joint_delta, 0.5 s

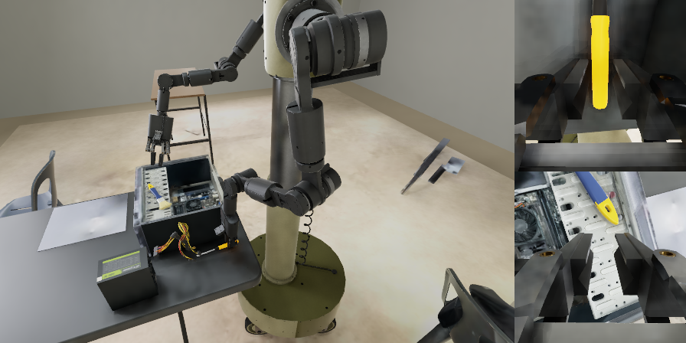R joints -52 94 74 -50 26 72 -81, 609 -87 258, 19 37 -91, 98 0 20, 19. L joints -79 -90 144 -75 7 58 -80, 298 161 26, 8 -19 -98, 40 -89 21, 22. Torso joints 412. Base. Camera 204 899 876, -2 -82 -56, -100 3 0

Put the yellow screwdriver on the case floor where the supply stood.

R500500500500500500500501 L495494498522500486500501 B500500500
